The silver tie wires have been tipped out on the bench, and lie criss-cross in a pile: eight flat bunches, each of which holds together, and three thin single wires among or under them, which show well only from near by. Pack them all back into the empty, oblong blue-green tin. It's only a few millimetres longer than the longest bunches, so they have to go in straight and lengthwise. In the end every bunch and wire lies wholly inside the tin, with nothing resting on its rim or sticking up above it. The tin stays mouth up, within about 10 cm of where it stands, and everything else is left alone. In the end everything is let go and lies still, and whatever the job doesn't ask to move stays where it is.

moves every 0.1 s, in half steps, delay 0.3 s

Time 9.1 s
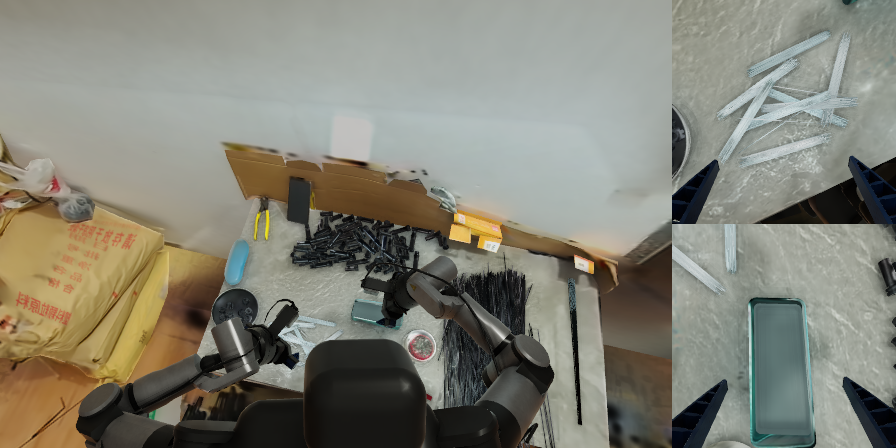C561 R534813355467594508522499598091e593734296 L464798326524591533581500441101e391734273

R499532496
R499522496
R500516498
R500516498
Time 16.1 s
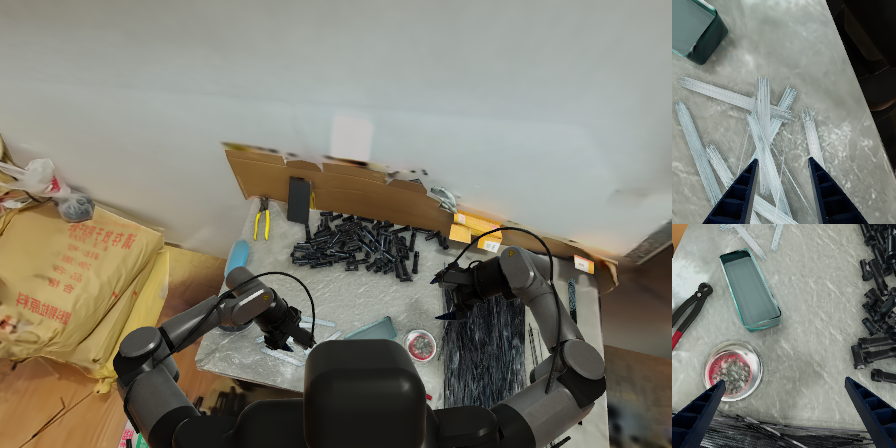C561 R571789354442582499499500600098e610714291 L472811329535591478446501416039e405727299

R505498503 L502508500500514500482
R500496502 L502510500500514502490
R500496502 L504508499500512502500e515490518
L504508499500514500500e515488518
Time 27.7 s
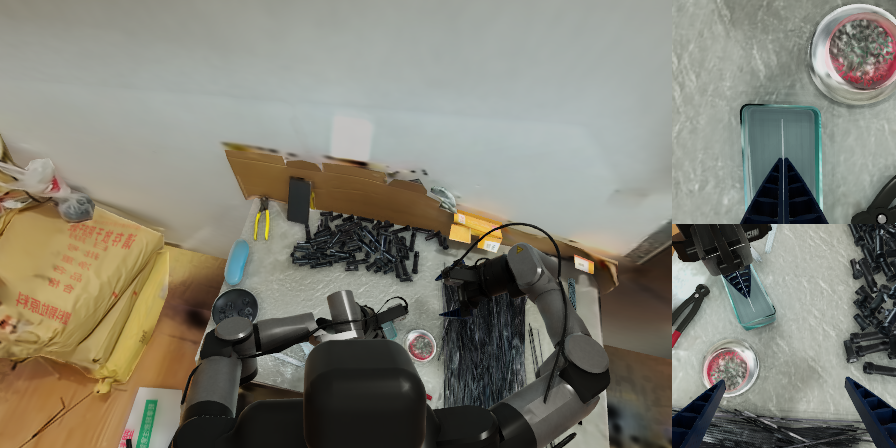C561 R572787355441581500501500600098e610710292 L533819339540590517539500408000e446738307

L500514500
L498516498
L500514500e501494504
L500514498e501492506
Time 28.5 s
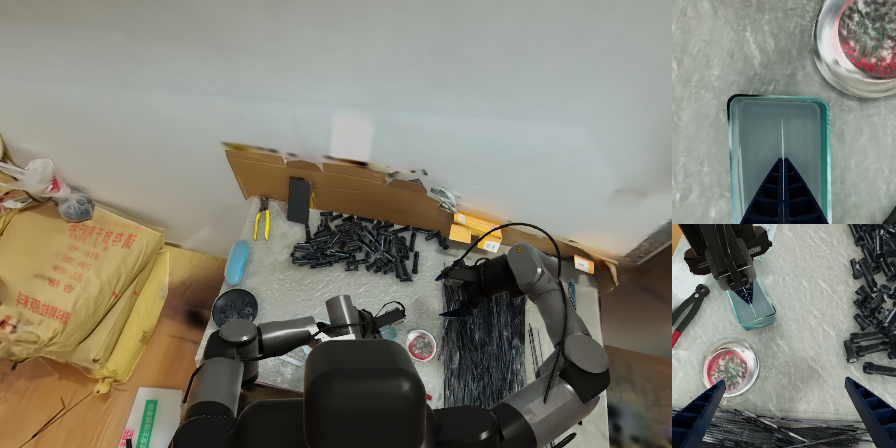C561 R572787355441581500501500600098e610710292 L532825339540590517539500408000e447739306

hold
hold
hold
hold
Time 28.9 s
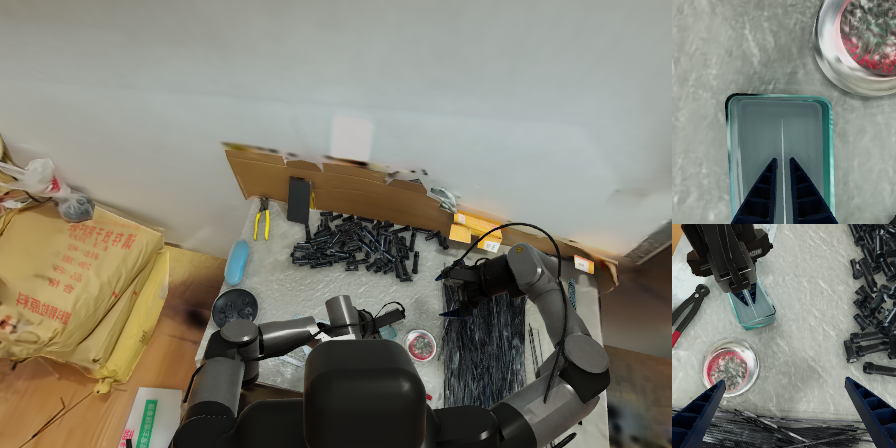C561 R572787355441581500501500600098e610710292 L532826339540590517538500408007e448739306

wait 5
L500476500
L500452500
L484440502
L464446502
L441470501502500498500
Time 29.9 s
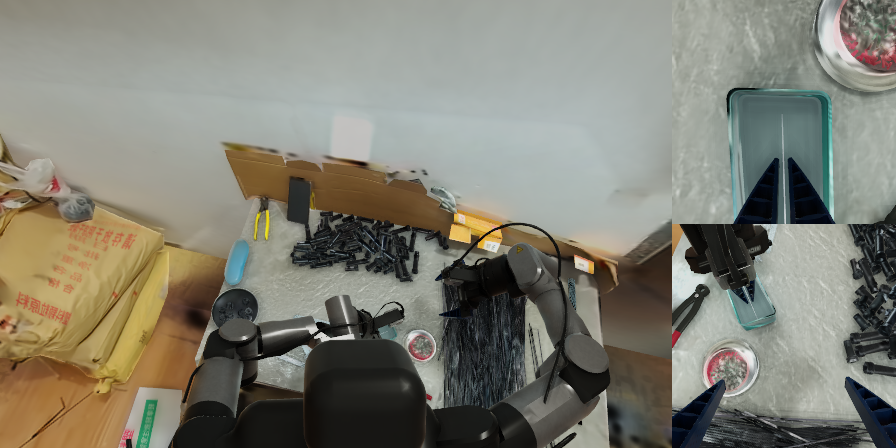C561 R572787355441581500501500600098e610710292 L531823339539590517539500408007e445738307

L437486500
L433498496500502498500
L433498496500502498506
L431498497500502498506
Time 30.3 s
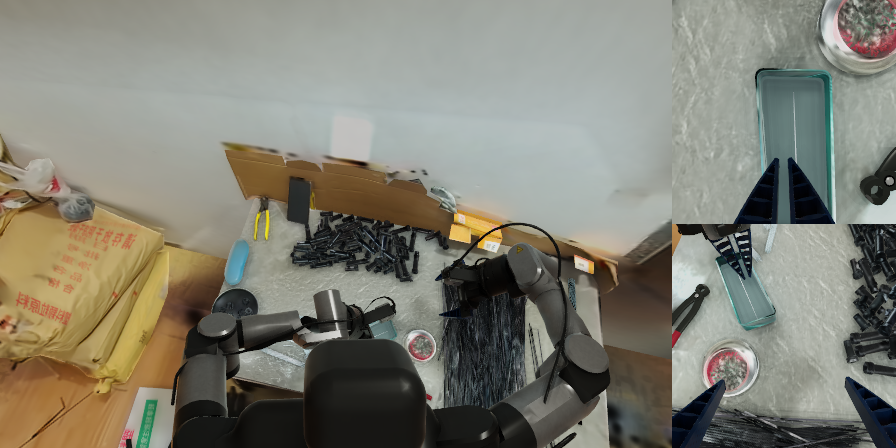C561 R572787355441581500501500600098e610710292 L522816339540590517538501408007e435735308

L433498496
L433496496
L431496497500500498500e439494469
L431498497e440494467
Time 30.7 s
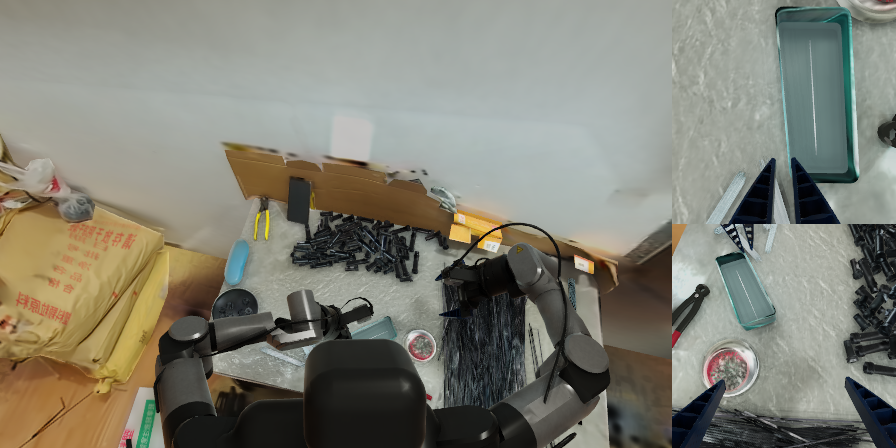C561 R572787355441581500501500600098e610710292 L508816339541590517537501407012e422733305

L432498494499500496506
L431496497499502496506
L429498499
L431496499
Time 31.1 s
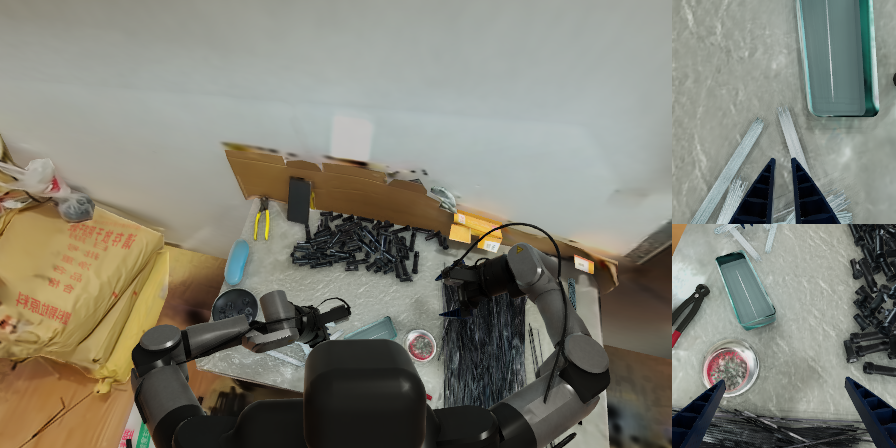C561 R572787355441581500501500600098e610710292 L493816338542589517536500407013e410731300

L431496497502500498500
L431496499
L431498497500500498507
L431498499500502498507
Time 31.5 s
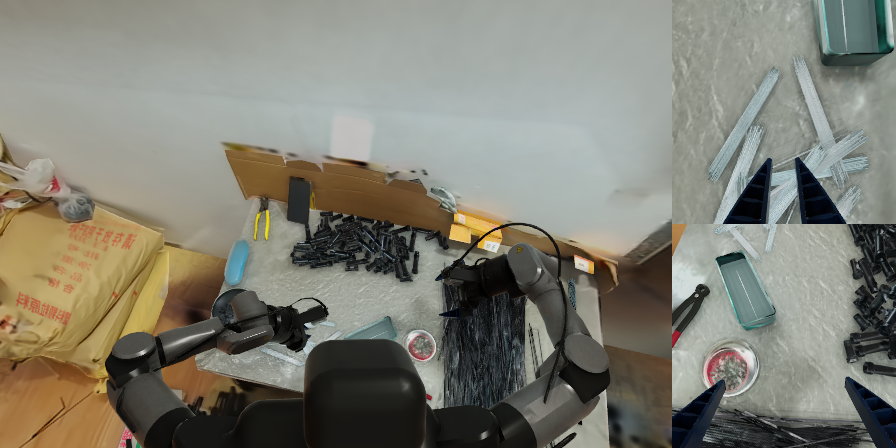C561 R572787355441581500501500600098e610710292 L478816338543589516535500406018e399726295

L433500500e471486468
L454500503e482496476
L466500501
L466498501
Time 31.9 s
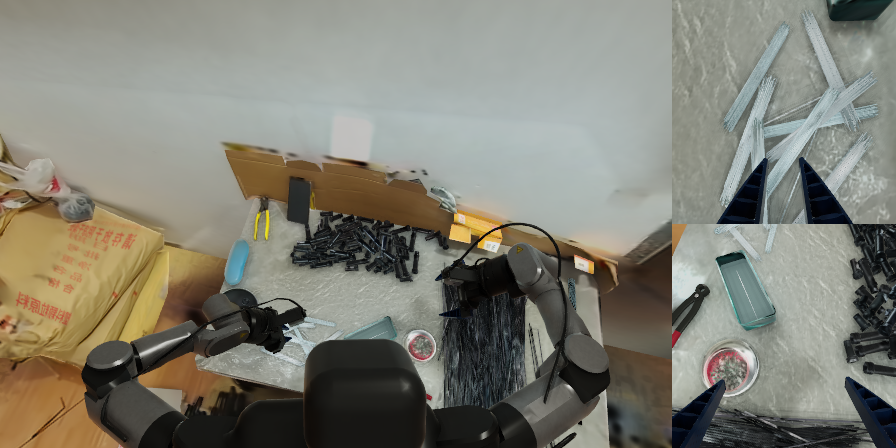C561 R572787355441581500501500600098e610710292 L465816337545588516533500406024e392721289

L462500504
L472500502
L478498503
L482498503
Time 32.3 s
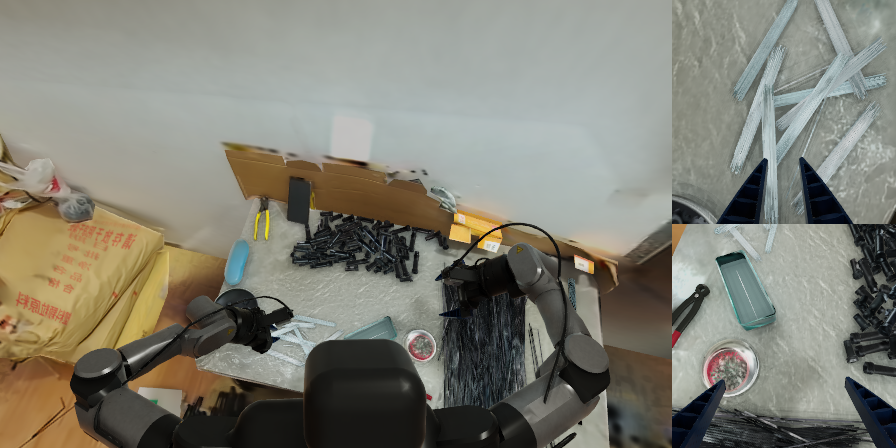C561 R572787355441581500501500600098e610710292 L457816337545588516533500406024e389719285

L484498504
L486500502
L486500504
L486500502502500498500
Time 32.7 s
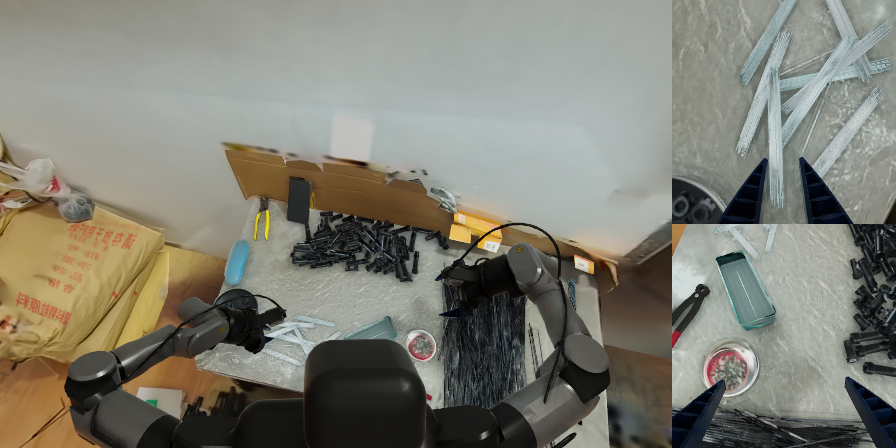C561 R572787355441581500501500600098e610710292 L453816336545588516533500406024e387718284

L486498504
L490500502
L497498505
hold
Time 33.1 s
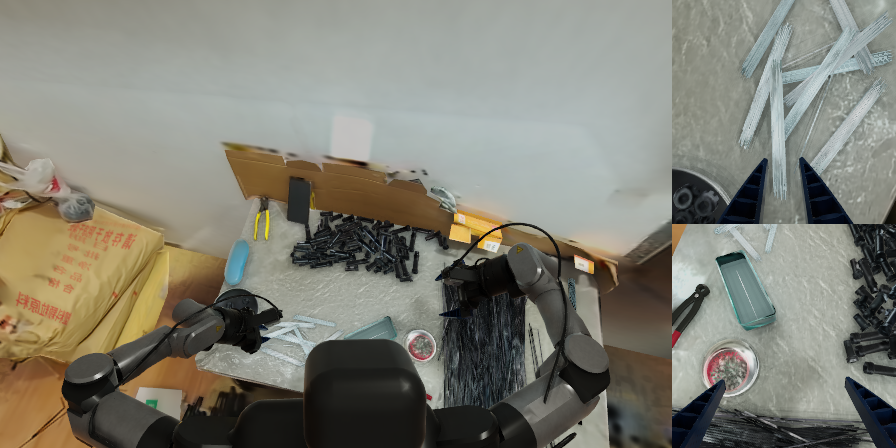C561 R572787355441581500501500600098e610710292 L450816336546588516533500406024e387717283

hold
hold
hold
hold
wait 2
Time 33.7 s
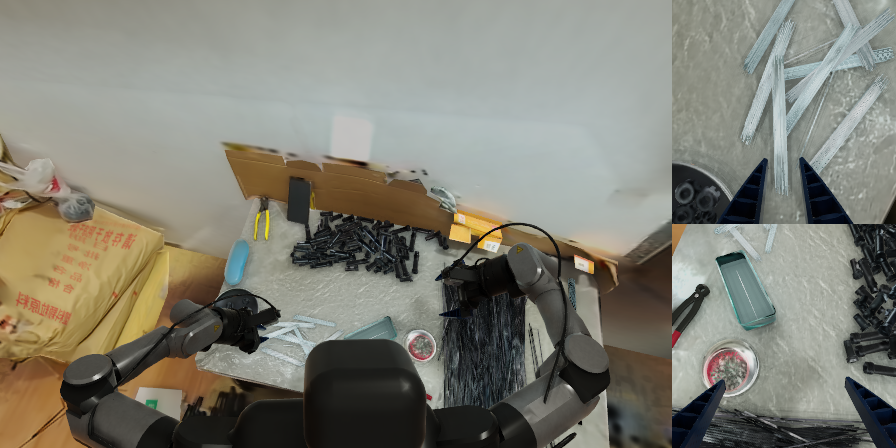C561 R572787355441581500501500600098e610710292 L450816337546588516533500406024e386717282

L498520502
L498540502
L500548498
L501544494
L501532496
L501524496
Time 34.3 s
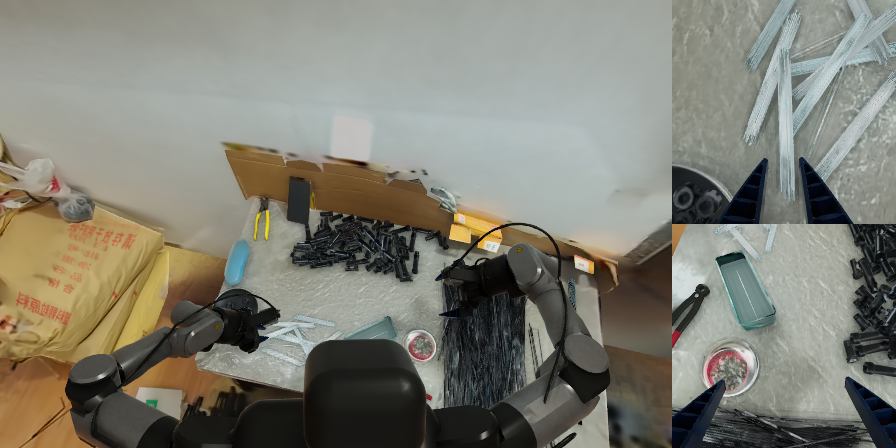C561 R572787355441581500501500600098e610710292 L449820338545587517533501406024e388720283

L501514496500500500476
L501506496498500500476
L501502496498500500488
L503502495500500500488
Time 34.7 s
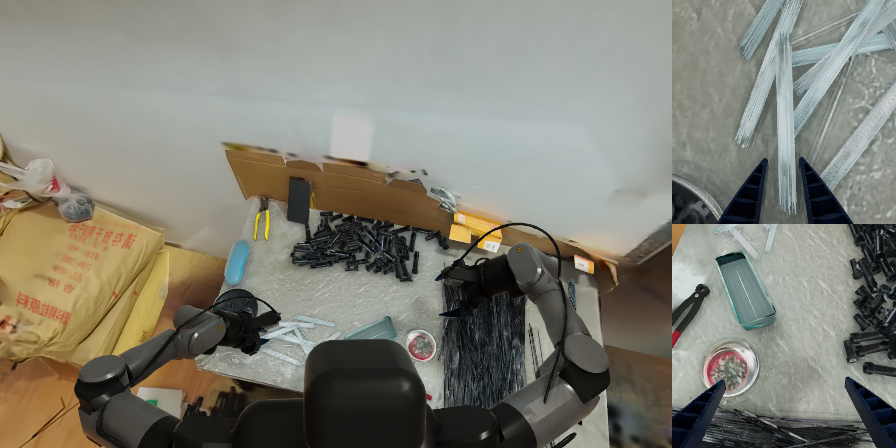C561 R572787355441581500501500600098e610710292 L449826338545587517534501406014e390724283

L501504496500500500488
L503476493499502504490
L503448493495502507490
L531438501499496508490
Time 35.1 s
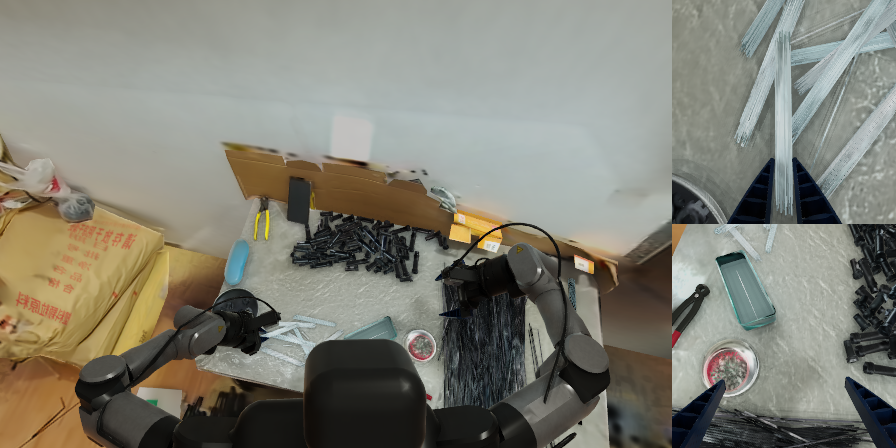C561 R572787355441581500501500600098e610710292 L449826338545588517534501406013e389723283

L557444499499488508490
L548468495
L520488501e502508498
Le499508492
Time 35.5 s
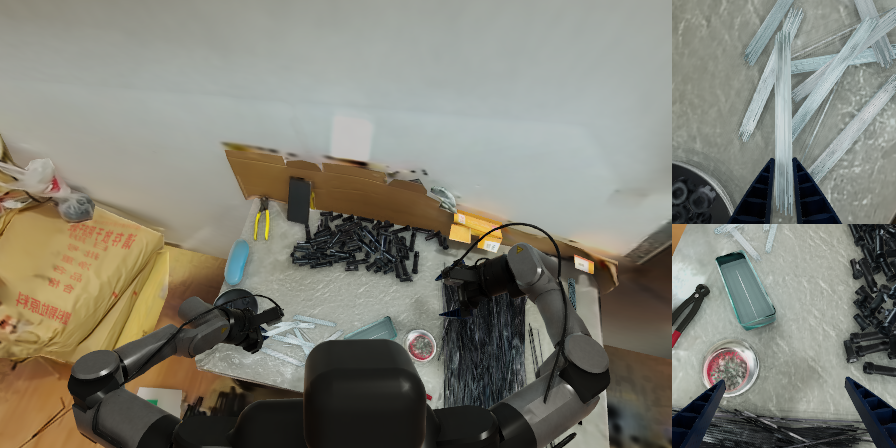C561 R572787355441581500501500600098e610710292 L453816336538591516540499408013e388719285

L504498501
L504496501
L504496501
L502498502
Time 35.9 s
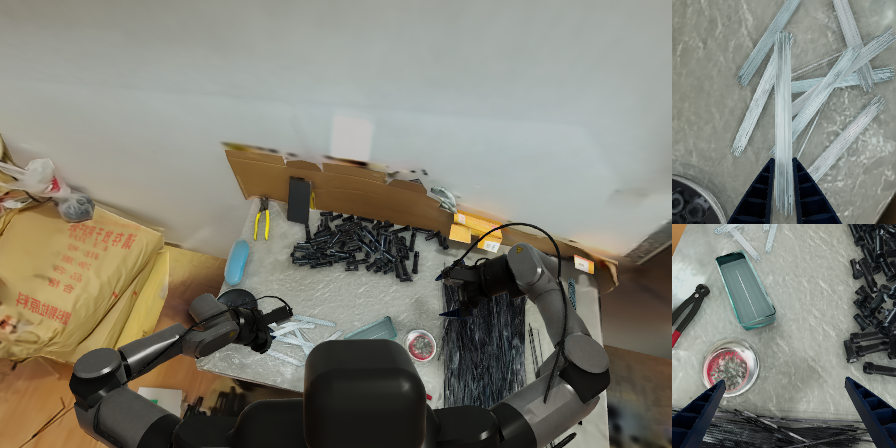C561 R572787355441581500501500600098e610710292 L455815336538591516539500408013e389719286

hold
hold
hold
hold
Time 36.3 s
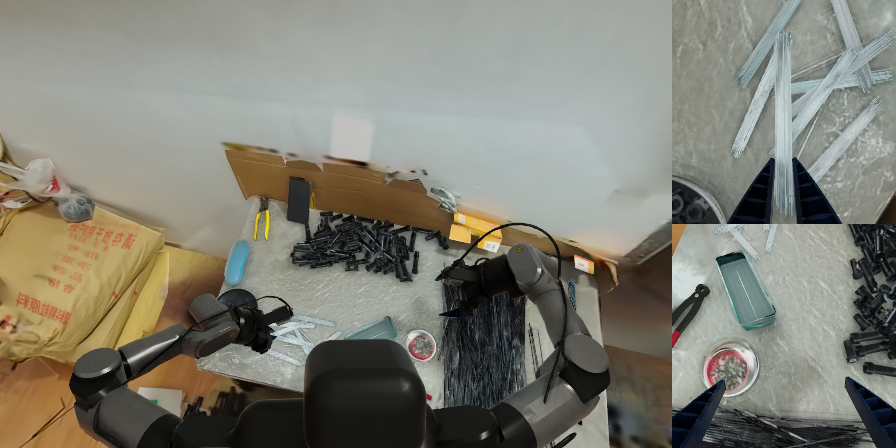C561 R572787355441581500501500600098e610710292 L456815336539591516539500408013e389719286

hold
L530500499506500499490
L561500499510498500490
L556500493506502499490
L551502492506502499490
L560502497508500501490
L569500491508502499490
L568500495508500499490
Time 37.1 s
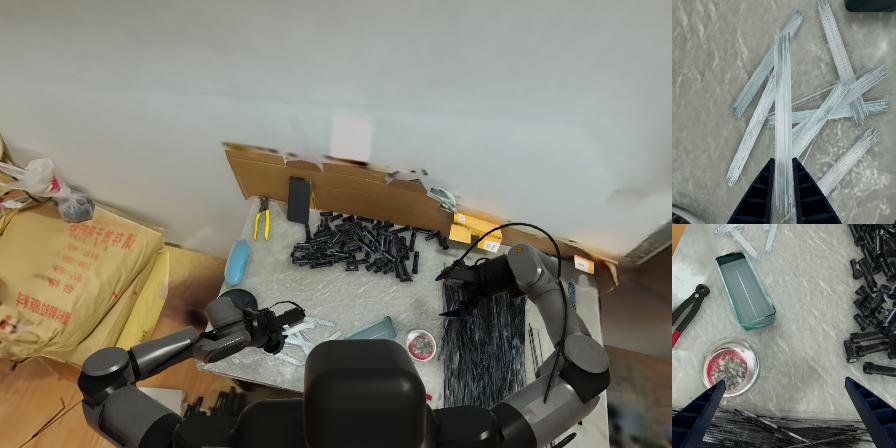C561 R572787355441581500501500600098e610710292 L465815337538590523540506409013e392724287

L570500497510500500490
L576498496510500498490
L574500495510500498490e546552499
L576502494510500500490e552554498
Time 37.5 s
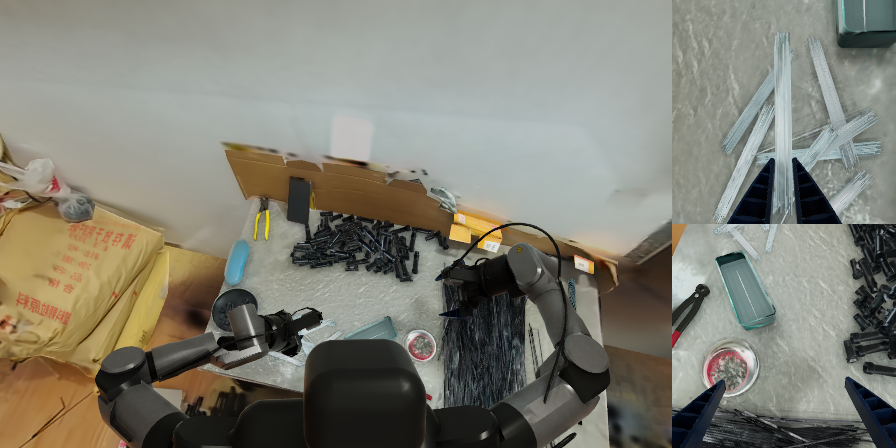C561 R572787355441581500501500600098e610710292 L477815337537588528541512409013e398730289

L578500494510500498490
L576500496510500500490
L568504495509500503490
L566504496508500501490
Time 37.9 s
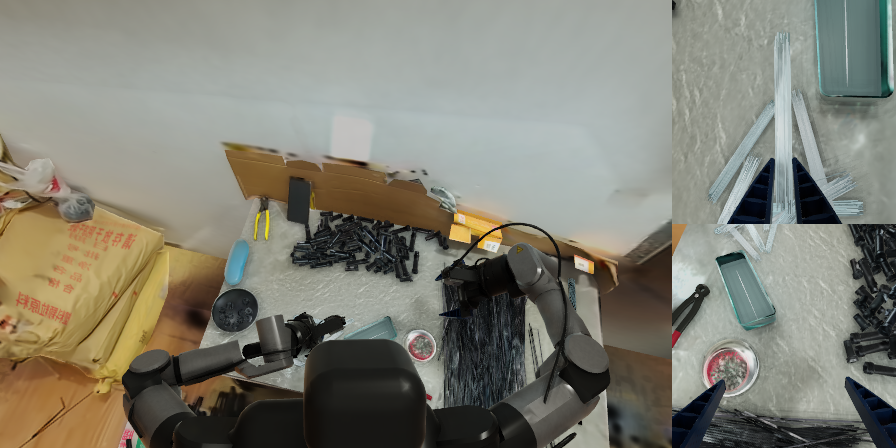C561 R572787355441581500501500600098e610710292 L494814337538585537541520411013e409741290

L540502500
L532504497504500501490
L531504501507500503490
L536504498
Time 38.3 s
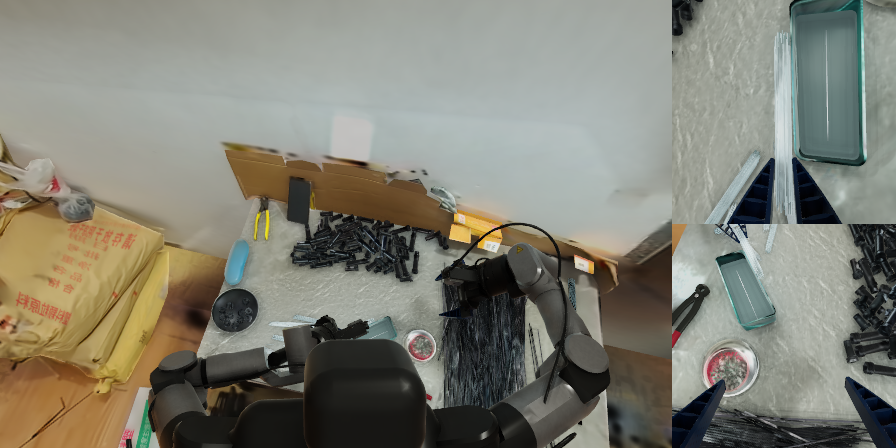C561 R572787355441581500501500600098e610710292 L506814336538583541541525412013e419747291

L526504500504500501490
L518502501
L514504498
L510504500
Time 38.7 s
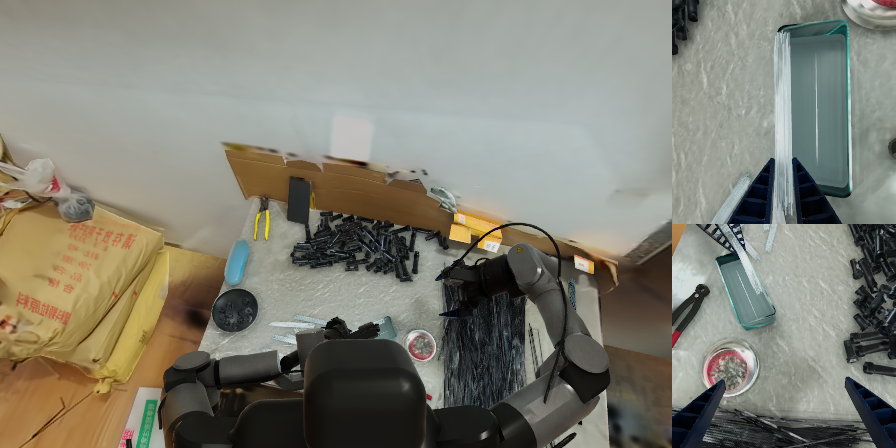C561 R572787355441581500501500600098e610710292 L513814337537581545541529413013e425749291

L510502502502500502490
L510502500
L512504498502500502490e510492515
L510504500e509488519
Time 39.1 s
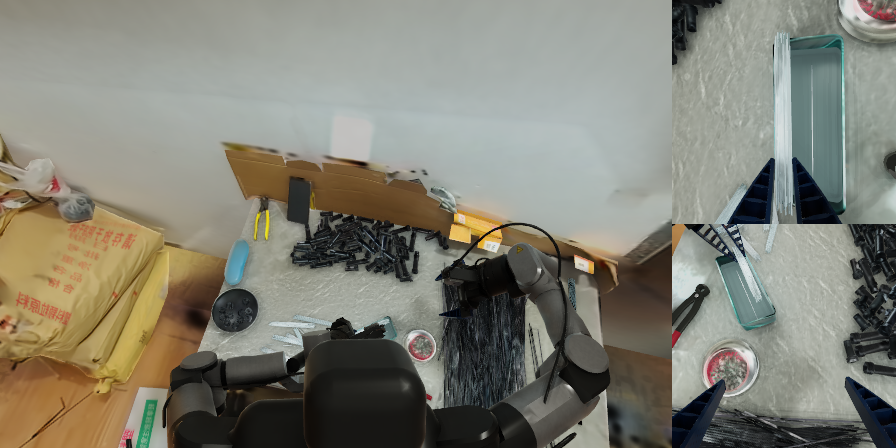C561 R572787355441581500501500600098e610710292 L516814337537581545541530414013e428750292

L505502503
hold
hold
hold
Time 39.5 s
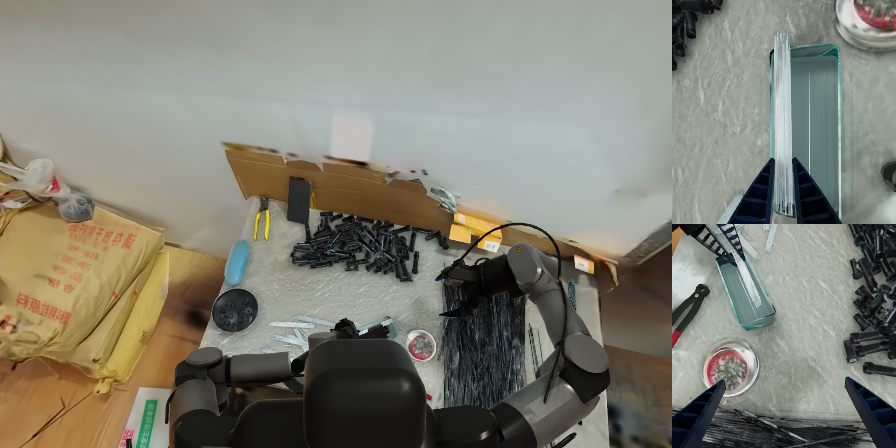C561 R572787355441581500501500600098e610710292 L518814336537581546541530414013e430749293

hold
hold
hold
L500514500
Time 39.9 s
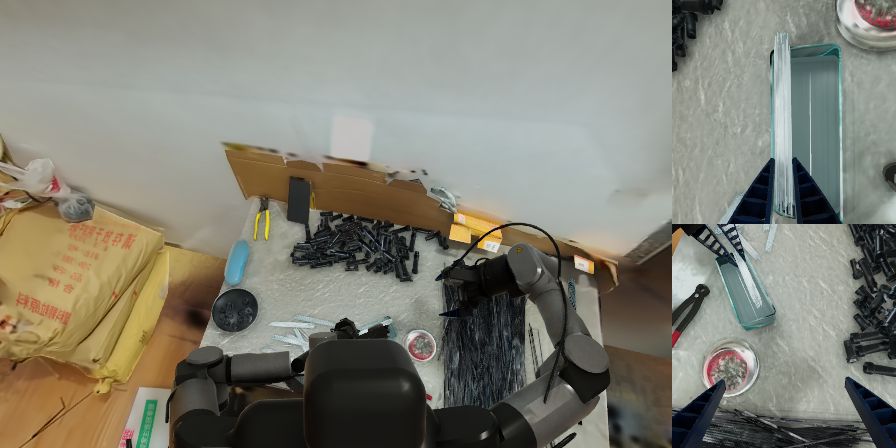C561 R572787355441581500501500600098e610710292 L518815336537581546541531414013e430749293

L500526502502504500490
L498522500
L491518497
L487518496e493494505
L487516496e493492507
L492512501499498506490
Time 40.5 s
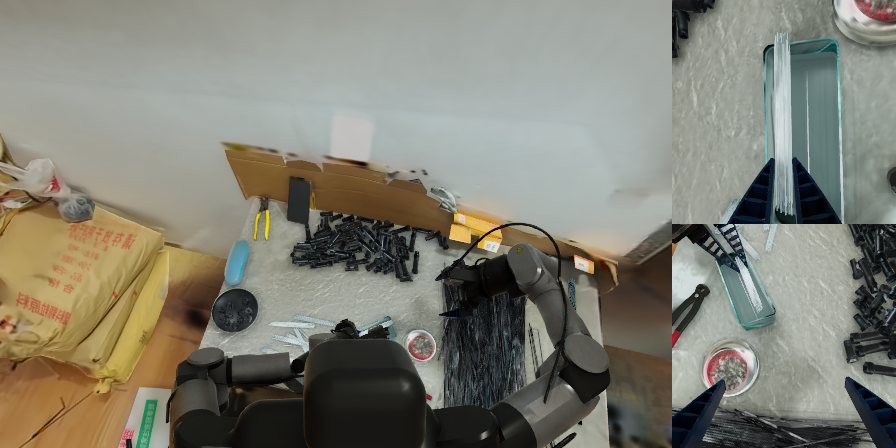C561 R572787355441581500501500600098e610710292 L518818337538580546539531413013e430749293

L496512503497496509490
L500512500495498509490
L500512500495498509490
L500512500497498509490
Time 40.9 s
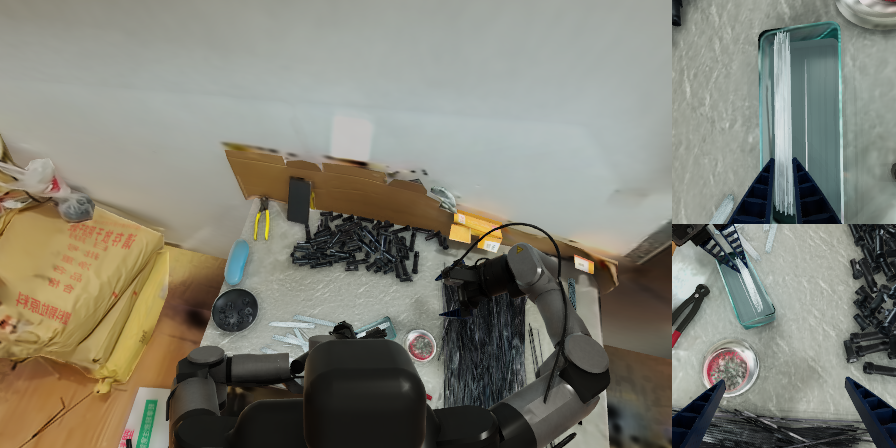C561 R572787355441581500501500600098e610710292 L517821336534582546540531414013e431749294

L500510498497498507490e519486521
L500506498499498504514e511486521
L499500504500500502506
hold
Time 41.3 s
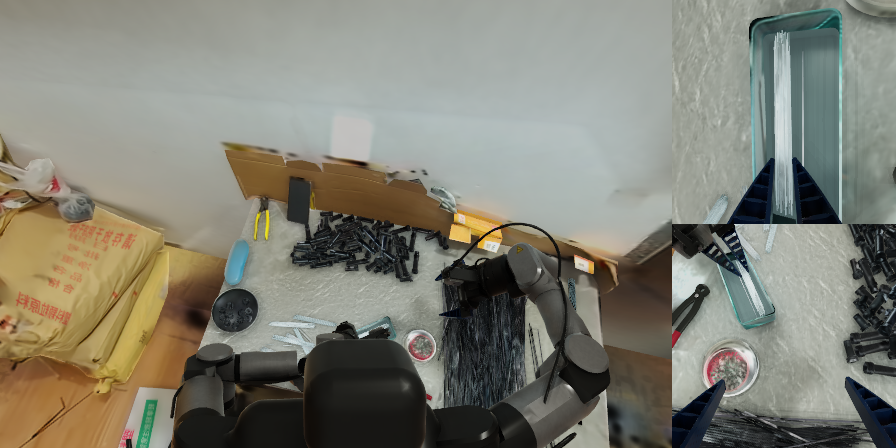C561 R572787355441581500501500600098e610710292 L517824335529585543540530413013e434749296

hold
L496500503
L496500503
hold
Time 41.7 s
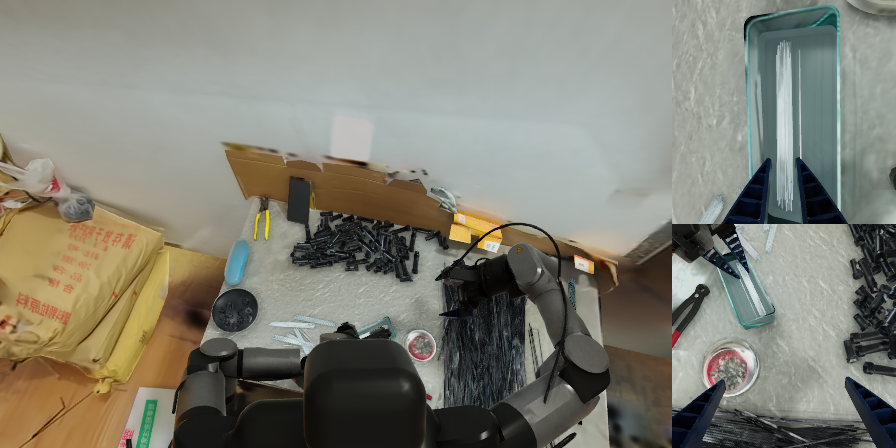C561 R572787355441581500501500600098e610710292 L517824335529586543540530413019e435747298

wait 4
L503478493
L506454487
L486450488499512494500
L456462493495522491500
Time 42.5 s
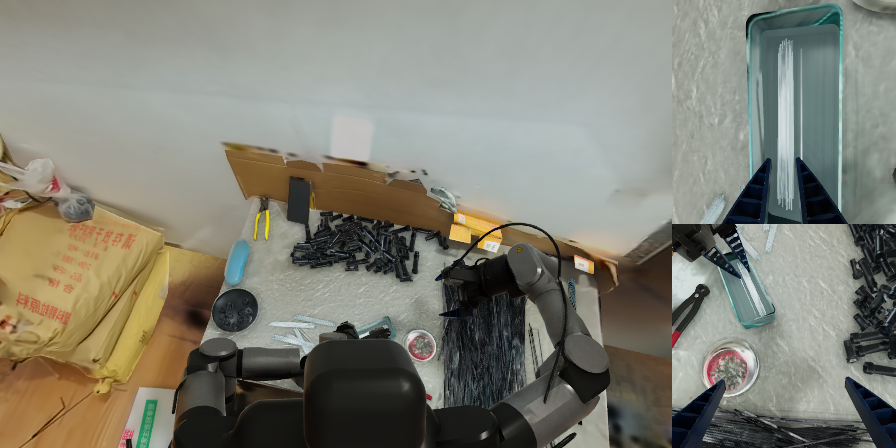C561 R572787355441581500501500600098e610710292 L516824336528586543540531413019e434747298

L428484503493524493500e400448509
L432490505493524491500
L438496504493520493500
L439498501493520493500
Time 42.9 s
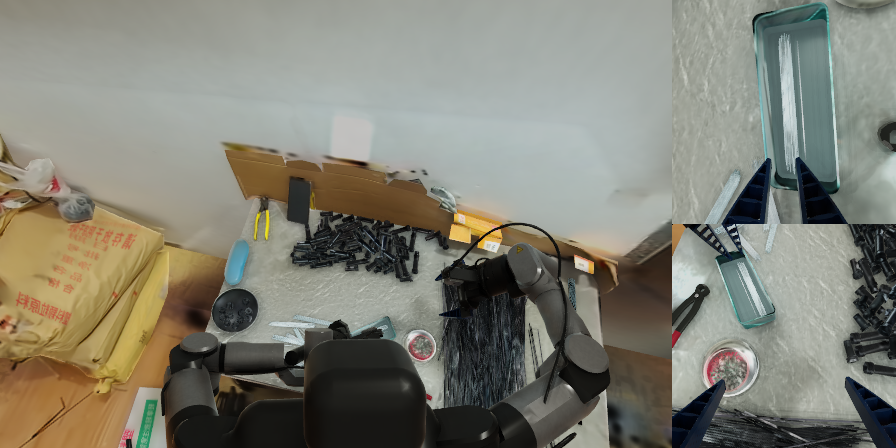C561 R572787355441581500501500600098e610710292 L509816334537586536530526408019e422740300

L435498500491524491500
L432500505493520495500
L431500511493518497505
L430502505489522496505
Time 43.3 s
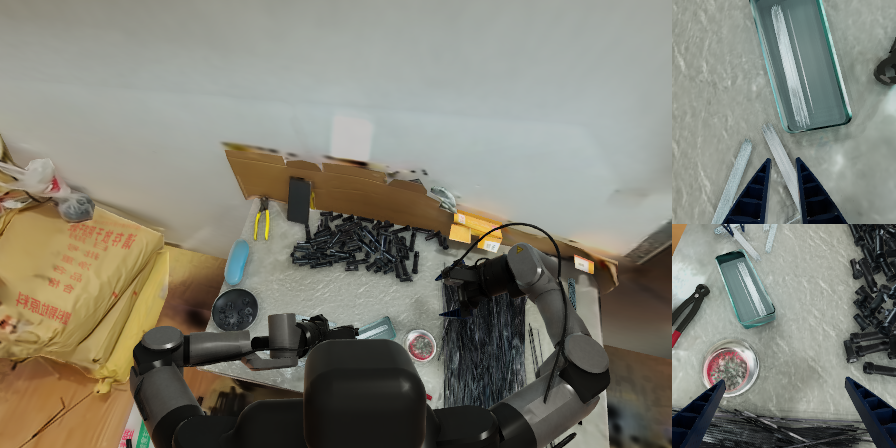C561 R572787355441581500501500600098e610710292 L498816334546585525517519403019e409730300

L429502511491520495500
L431502511491516497500e478478489
L453500507494510499500e483500484
L454500505491510495500
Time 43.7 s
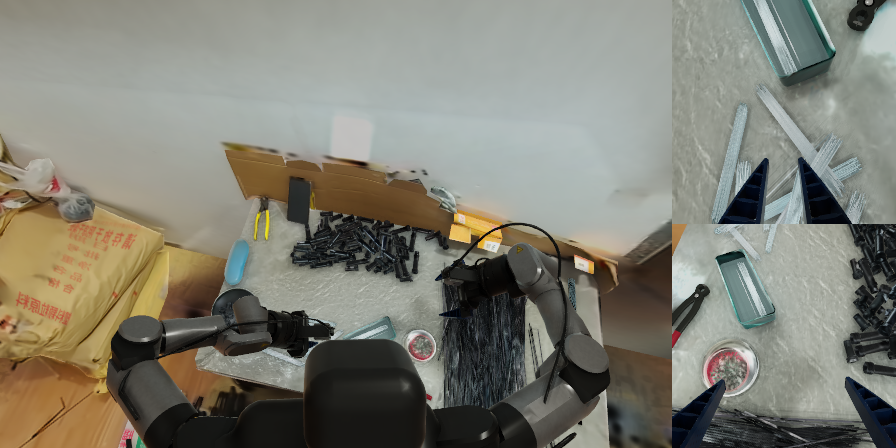C561 R572787355441581500501500600098e610710292 L485815334553584511501513401023e401718301

L452500501491516495500
L458504506494506499500
L470502503494506499500
L469500499493510497500
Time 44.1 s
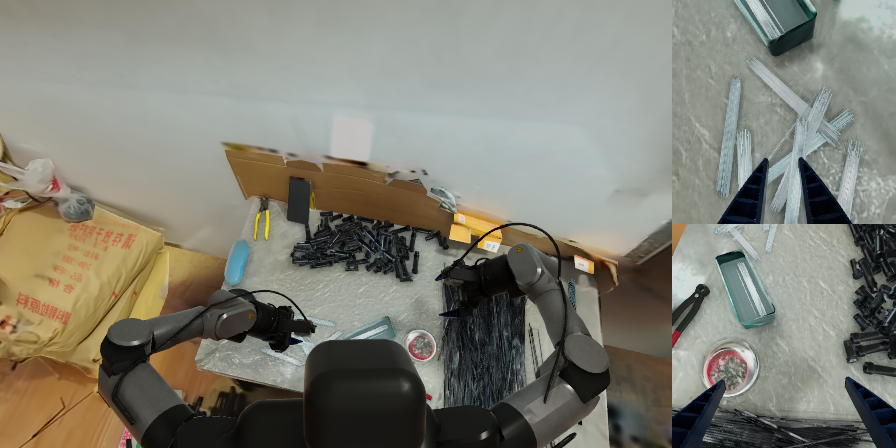C561 R572787355441581500501500600098e610710292 L474815335556583500489508401023e398716299

L468502503493508497500
L476502500496506499500
L482502501496506499500
L486502498496506499500
